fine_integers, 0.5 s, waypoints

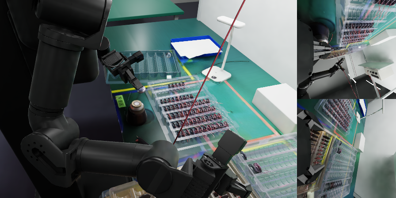R 357 -440 156, 75 29 -59, 37 -93 1, 107. L 207 63 140, 38 -90 -20, -19 -29 94, 7. Camera 26 -731 727, 21 75 -63, 96 -27 0
35705,-44038,15553,-26206,-5167,-13261,10660,20701,6335,13999,17964,945,4978,662

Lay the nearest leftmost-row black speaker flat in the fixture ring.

35705,-44038,15553,-26206,-5167,-13261,10660,17755,4605,13016,16526,3715,4983,0
